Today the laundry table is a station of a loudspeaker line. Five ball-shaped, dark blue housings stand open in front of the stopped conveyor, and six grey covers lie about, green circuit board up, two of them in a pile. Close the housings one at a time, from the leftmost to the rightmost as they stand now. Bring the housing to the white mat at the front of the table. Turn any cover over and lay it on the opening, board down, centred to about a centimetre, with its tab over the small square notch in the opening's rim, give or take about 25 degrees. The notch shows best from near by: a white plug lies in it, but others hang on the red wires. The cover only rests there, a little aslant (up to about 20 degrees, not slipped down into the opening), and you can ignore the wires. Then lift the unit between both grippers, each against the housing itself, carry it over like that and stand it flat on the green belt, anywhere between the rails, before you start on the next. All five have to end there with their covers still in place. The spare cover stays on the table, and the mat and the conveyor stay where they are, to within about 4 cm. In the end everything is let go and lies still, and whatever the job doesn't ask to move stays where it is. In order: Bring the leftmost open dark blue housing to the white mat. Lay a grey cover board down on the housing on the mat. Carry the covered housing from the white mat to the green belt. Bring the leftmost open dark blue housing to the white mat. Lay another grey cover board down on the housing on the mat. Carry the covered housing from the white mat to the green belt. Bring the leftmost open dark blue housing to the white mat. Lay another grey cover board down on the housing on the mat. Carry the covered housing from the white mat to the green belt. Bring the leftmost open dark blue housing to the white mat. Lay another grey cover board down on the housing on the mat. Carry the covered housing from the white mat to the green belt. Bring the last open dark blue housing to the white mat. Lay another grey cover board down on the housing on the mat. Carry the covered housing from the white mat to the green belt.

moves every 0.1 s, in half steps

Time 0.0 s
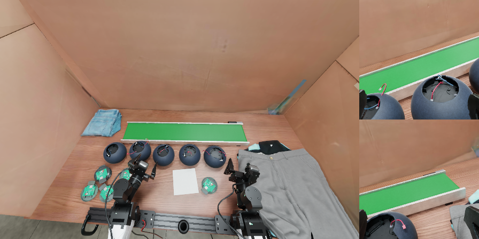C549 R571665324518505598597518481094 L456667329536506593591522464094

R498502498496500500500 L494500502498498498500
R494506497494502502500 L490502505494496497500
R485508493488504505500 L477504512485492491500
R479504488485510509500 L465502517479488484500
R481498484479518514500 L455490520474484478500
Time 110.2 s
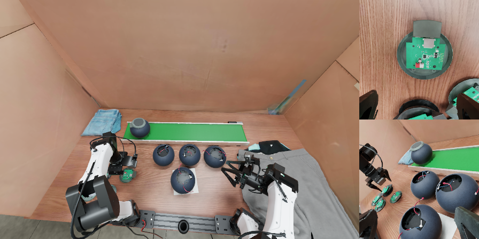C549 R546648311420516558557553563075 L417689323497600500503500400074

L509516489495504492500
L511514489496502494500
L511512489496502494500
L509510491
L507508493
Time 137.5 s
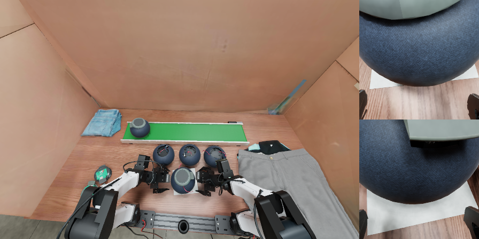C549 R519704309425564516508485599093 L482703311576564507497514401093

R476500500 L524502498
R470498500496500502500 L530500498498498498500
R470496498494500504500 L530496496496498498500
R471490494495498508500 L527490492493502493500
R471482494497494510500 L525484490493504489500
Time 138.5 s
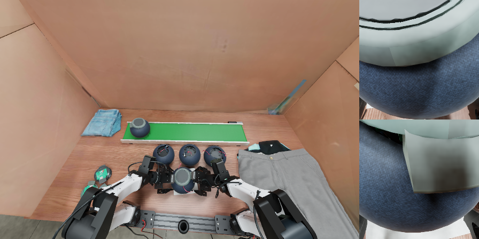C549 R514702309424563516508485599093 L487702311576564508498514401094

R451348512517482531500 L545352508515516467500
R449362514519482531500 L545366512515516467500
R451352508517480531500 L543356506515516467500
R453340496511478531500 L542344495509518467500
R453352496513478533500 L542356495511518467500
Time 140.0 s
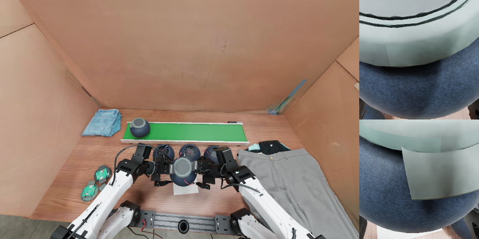C549 R514673311425564519510482598094 L487673313576564511499518402094

R458412481509476531500 L539418481507520467500
R458412479509476531500 L539418481507520467500
R458412481509476531500 L539416481507520465500
R458414481509476531500 L539418481507520467500
R458414481509476531500 L539418481507520467500
R457416488509476531500 L539420489507520467500
R455418494507476532500 L538422495505520467500
R453424518504476530500 L538426519503520468500
R451428538502476530500 L537428539501518468500
R446426555503476532500 L537426557501518468500
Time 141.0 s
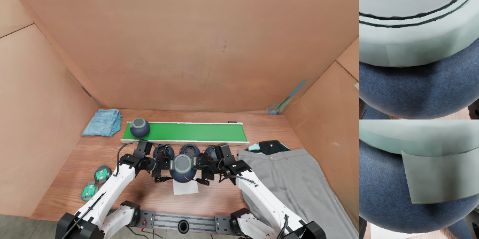C549 R514674315427565518510485598094 L487674317575566509499515401094

R445420565507476534500 L536422567505518467500
R444416555509476535500 L537420559507518465500
R442414555509474535500 L539418559507518465500
R443414559509474537500 L540420565507518465500
R441414559511474537500 L540420565509518465500
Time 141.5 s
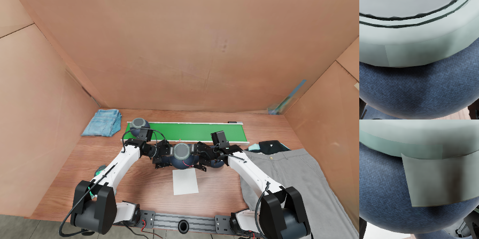C549 R512675333427566517511486598094 L486674335574567509499514401094

R439416559509474537500 L541422565507518465500
R437416561509474535500 L540422567507518465500
R437416557511474535500 L541424565509518465500
R437418557509474535500 L545426562507518465500
R437418557509474535500 L545426564507518465500
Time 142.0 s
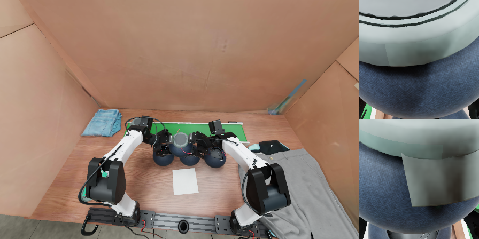C549 R511675348426565518511485598094 L484673350574567509499515401094

R434418554509472535500 L547428562507516465500
R434422554509472535500 L549434562507516465500
R432426556509474535500 L549436564505518467500
R430428550509474535500 L549440558505518467500
R428436548507474534500 L551448558507518467500
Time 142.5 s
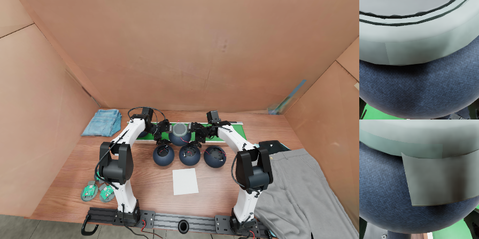C549 R510675365425564518511485598094 L483674367574567509499515401094

R428440550507472534500 L551454560505516467500
R427442544509472533500 L555454554505518467500
R425450542507474534500 L557462554505518467500
R423454544507474534500 L557466555505518467500
R423452537507474534500 L558464547505518467500
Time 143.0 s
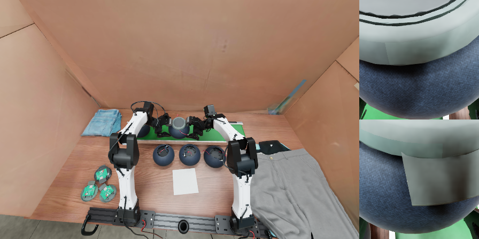C549 R508680381425564518511485598094 L482679382573567510499515401094

R422458533505472534500 L560472545503518468500
R421462535505472532500 L564476547503518468500
R420464529507474532500 L564478541503518468500
R421468515507474532500 L564482527503518468500
R421468494505474532500 L567482508505518467500
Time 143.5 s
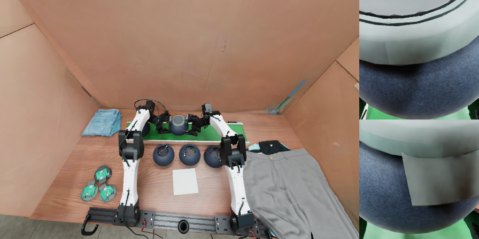C549 R507689393425564516511488599094 L481688394573567508499512401094

R422466484507474532500 L566480497505518467500
R426468478509474531500 L567482490505518469500
R428474474506474530500 L565486487504516470500
R435482469502476526500 L559494481500516474500
R443490467498478522500 L550500476496514478500
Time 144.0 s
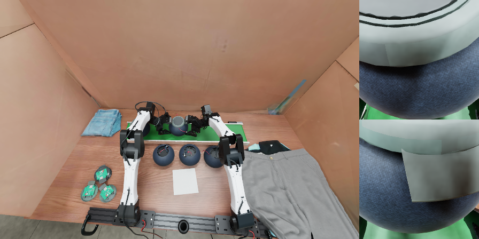C549 R507694395424563517510487599094 L480693397574567509500513401094

R458490475499484516500 L535498483499512484500
R474496480499488512500 L521502486499508490500
R493498485499494510500 L505498490500506494500
R509496491499498508500 L489496493500504498500
R527484488497506512500 L471478492498500500500
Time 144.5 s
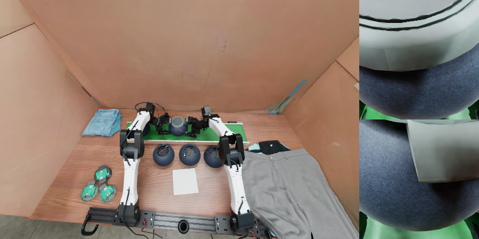C549 R507697394423561515510488599094 L480694396574567508499512401094

R543468490500512520500 L455462492498496502500
R547456484498514524500 L445442487496488504500
R549440488498514524500 L437420485500480504500
R535436491500510522500 L441412487502478504500
R514446495503504518500 L438402477499472506500
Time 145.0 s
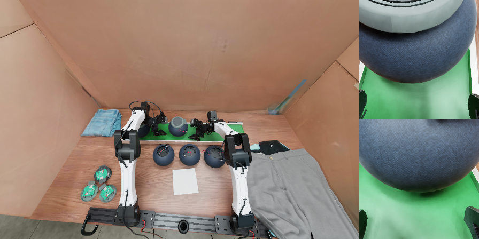C549 R513698391419555520519492598094 L472688392572569509507506400094

R502458498503500514500 L439410469495470506500
R498466500503498512500 L439422465491468507500
R492468505505494510500 L441432469491468507500
R487474507505492508500 L448442472490472505500
R485478511505492508500 L456450476492476505500
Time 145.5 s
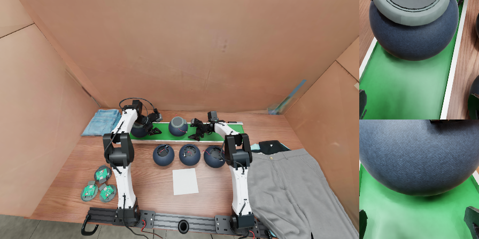C549 R513696391417552520519494598094 L464678386567573516523500403094

R485482515506492505500 L460456479494480504500
R485494511504492506500 L464458481496482504500
R485498507502492506500 L471460484498486502500
R485496507504492506500 L471462486500486502480
R487494507504490504500 L473464486500488502480
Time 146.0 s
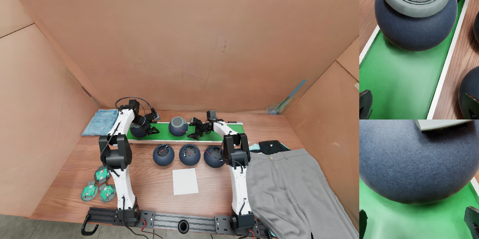C549 R511697392416551518517494598094 L460676384564574517531496405079

R485492509504490504500 L471464484500488502491
R485494509506490505500 L471462484500488502500
R487494507506492505500 L475464486502490502500
R490492505504492506500 L479466490502492502500
R493490507506494505500 L483470491502494502500
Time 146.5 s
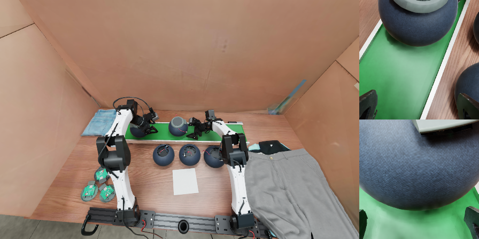C549 R510697393416551516515494599094 L458674383563575519535494406075

R495488506506494505500 L483472493504494502500
R494490504506494503500 L484470495504496502500
R494490504506494503500 L485470493
R496492502504496504500 L488472497506496501500
R496496500 L492478503508498501500
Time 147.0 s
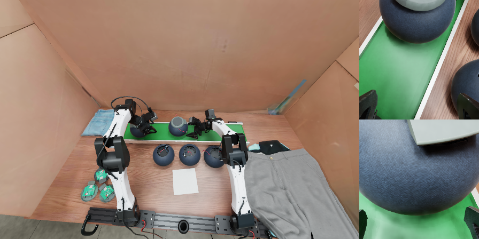C549 R509696394415550516514492599094 L457671381562576520536494407075

L496486502
hold
L498504504
L498504504
L500504504
L500504504
L500504502
L500504502
L500504502
L500504502
L500504502
L500504502
L500504502
L500504502
L500504502
L500504502
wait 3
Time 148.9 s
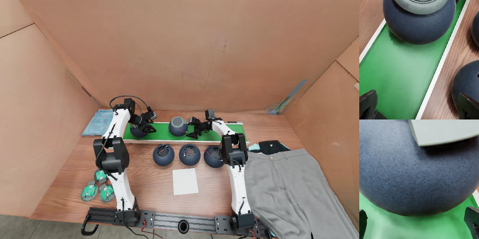C549 R509696394414549515513492599094 L456670381562576521537496407075

hold
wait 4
R498498502 L494496495498496500500
R496498502 L487494489496494500500
R486498501 L470486476490482503500
R478502500498498500500 L457480461486474505500
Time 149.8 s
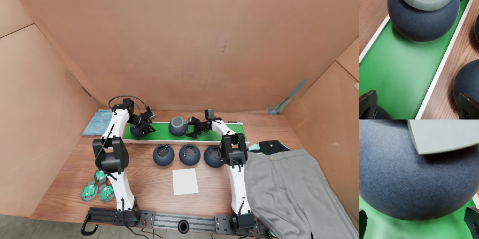C549 R507695394414549515512491599094 L454671381561576522541494409075

R468504497498496502500 L441478443481464508500
R461506495498496504500 L434476429481458510500
R465506493498496504500 L453478442485468507500
R454508484494494504500 L455494440483466507500
R442508479494492504500 L451508436479464508500
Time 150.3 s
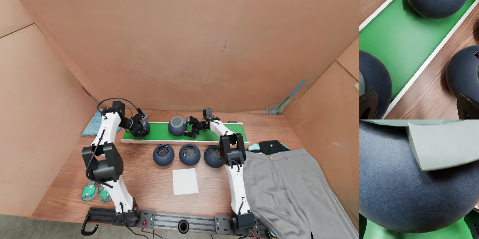C549 R504695395414548516512489599094 L443669373552581526560487421075

R444508479494492504500 L457510445482470505500
R438508475494492504500 L449506446485466507500
R434508475494494504500 L447508440483464509500
R444508477492494505500 L458506447485470507500
R444514473488496503500 L451506446485468509500
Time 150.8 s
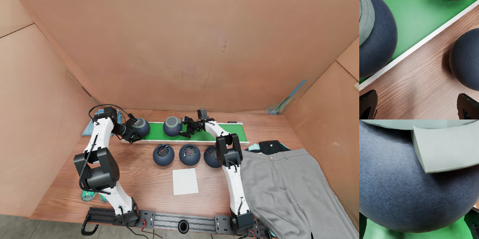C549 R496694394413547515511488599094 L432672365543586527576482438075

R444514473490496503500 L449512440483464509500
R448514472490496503500 L458508447487470507500
R443518471490496501500 L453508446485468509500
R441520469488496501500 L449512440483464509500
R449520470490496501500 L458510447485470509500
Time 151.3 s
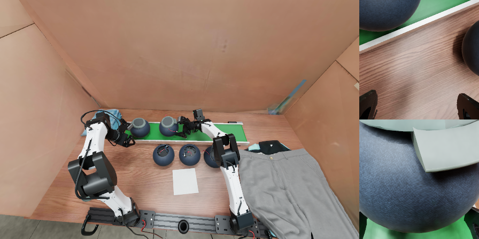C549 R489694394413547516511488599094 L422675356533591526588480457075

R445522468490496501500 L453510444485466509500
R441522469490496501500 L451514438483464509500
R451524470490496501500 L459512443485470509500
R451526468488496499500 L455512442483468509500
R449526468488496499500 L451514438481464510500
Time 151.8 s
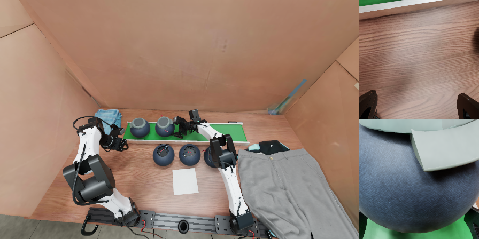C549 R483693393413546516512488599094 L413677350525594523595481475075

R455526470490494501500 L459512443485470507500
R451522470492494501500 L457512437483468509500
R449520470492492501500 L452514434481466510500
R453520470492492501500 L463510441483470509500
R452518472494492502500 L459512437481468510500
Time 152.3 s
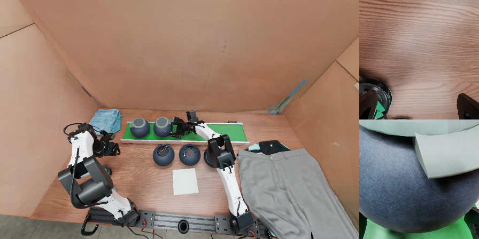C549 R479694393414547517513489599094 L401681341515597518599484500075

R447516470494492502500 L456516431479464508500
R452514472494492502500 L463512439483470507500
R451514470494492502500 L460516435479468508500
R449512470494490502500 L458520431477466508500
R455512472494490502500 L467518439478470506500
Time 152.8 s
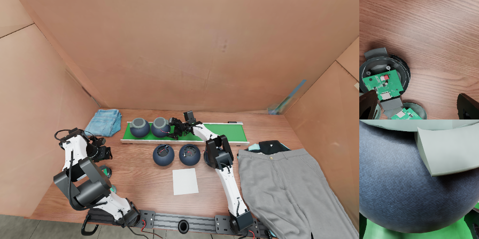C549 R475695392413547516513489599094 L390683332507599512597491522075

R452510472494490504500 L465522437476468504500
R451510468494490504500 L462528435474466504500
R447510466494490504500 L463528437476468504500
R441510465494488504500 L469524444478472504500
R433510463494486504500 L487516461484484501500
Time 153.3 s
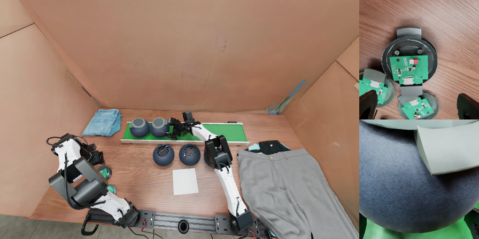C549 R473695392413547516513490599094 L382686324502600504591497541075

R428508460494486504500 L500512472488490499500
R426508456494486504500 L506508479490496499500
R424508452494486504500 L506506481492498499500
R420508450494484504500 L506506481492498499500
R418508451496484504500 L506508481492498499500
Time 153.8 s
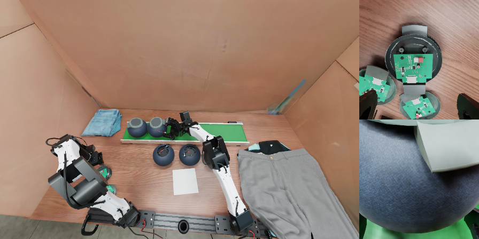C549 R469696393413547516513490599094 L381686323502600502590498543075

R418506451496484504500 L507506483492498499500
R418504451494484504500 L507506487
R416504451494484504500 L505506492
R415504449494484504500 L504504496
R419502448494486504500 L504502498
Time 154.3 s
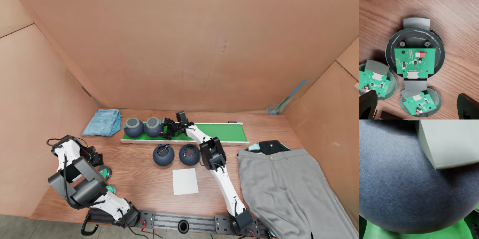C549 R464696393413546516512489599094 L382687322502600499590499544075

R419502448494486504500
R419502448494484504500
R417500449495484506500
R421500448494484504500
R425500448492484505500
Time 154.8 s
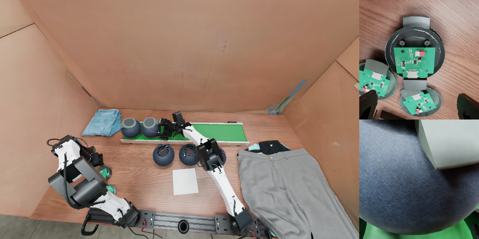C549 R458697393413547516513489599094 L382687321502600499590498544075

R434498449494486504500
R442498451495486506500
R464494459494490504500
R485488465494492502500
R510478473494496500500
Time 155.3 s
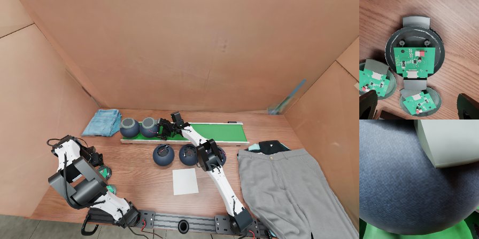C549 R456697392413547516513489599094 L382687321502600499590498544075

R535464483494500499500
R537452491496502498500
R550424502500506500500
R563406509502508500500
R560398501498512498500
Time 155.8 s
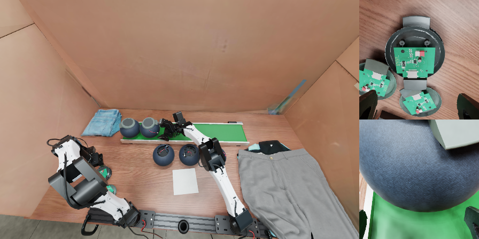C549 R461696389415551513513497599094 L382687321502600499590498544075

R551398490494516497500
R532418469483524493500
R521440458475532490500
R516456454467538487500
R510466447463540485500
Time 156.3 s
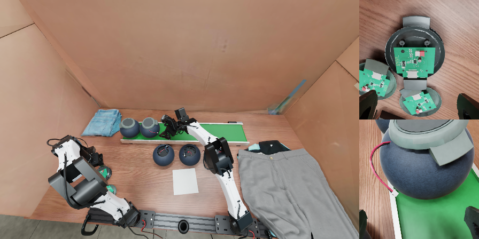C549 R466683383420558517527509596094 L382687321502600499590498544075

R508468447462542483460
R512468449464544483460
R514468453467546485470
R516468453467546485488
R516470453467546485495
